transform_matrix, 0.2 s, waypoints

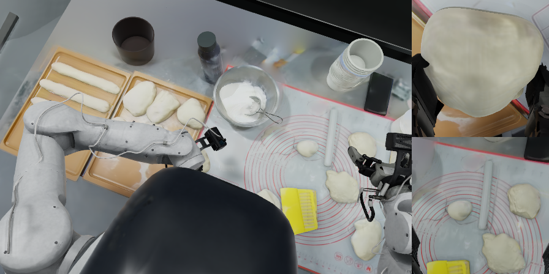R 455 -348 291, 78 21 -59, 25 -97 -2, 120. L 289 90 55, 7 -5 -100, -61 -80 0, 82. Camera 160 -5 1024, 23 9 -97, 36 -93 0
right matrix: 0.576 0.253 0.777 0.455 0.136 -0.967 0.214 -0.348 0.806 -0.018 -0.592 0.291; gripper: 0.120
left matrix: 0.793 -0.605 0.066 0.289 -0.604 -0.796 -0.045 0.090 0.080 -0.004 -0.997 0.055; gripper: 0.082

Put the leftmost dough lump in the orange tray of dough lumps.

left matrix: 0.809 -0.586 0.059 0.245 -0.584 -0.811 -0.043 0.145 0.073 0.001 -0.997 0.054; gripper: 0.041
